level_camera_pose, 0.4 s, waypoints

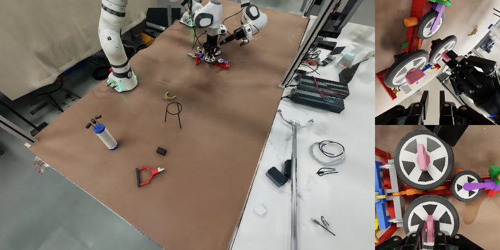R 158 758 1142, 0 100 1, 83 0 -56, 18. L 246 710 1233, -90 33 -30, 0 -67 -75, 20. Camera 852, -1 82 57, 100 2 0
R539690535500600501583500444018 L561677558410533470500433425020

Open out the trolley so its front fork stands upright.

R536680539501600501584500445026 L567681553422547458517452414032
